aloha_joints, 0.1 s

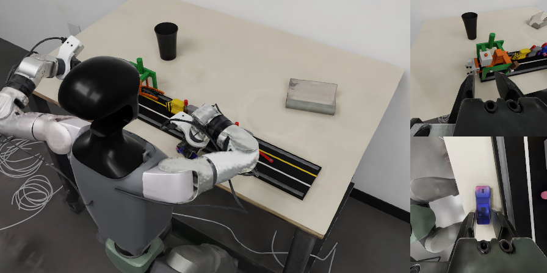R joints -71 -29 67 -2 59 67 16, 260 12 17, 7 35 -93, 98 -18 0, 25. L joints 32 80 48 1 -62 42 -37, 264 368 155, 81 -14 -57, -18 -98 0, 34. Camera -354 -464 923, 56 39 -73, 57 -82 0
[0.564, 1.402, 0.846, 0.021, -1.087, 0.741, -0.640, 0.40, -1.244, -0.502, 1.178, -0.034, 1.036, 1.164, 0.273, 0.29]

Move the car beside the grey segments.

[0.564, 1.402, 0.846, 0.021, -1.087, 0.741, -0.640, 0.40, -1.251, -0.510, 1.178, -0.034, 1.034, 1.162, 0.285, 0.00]
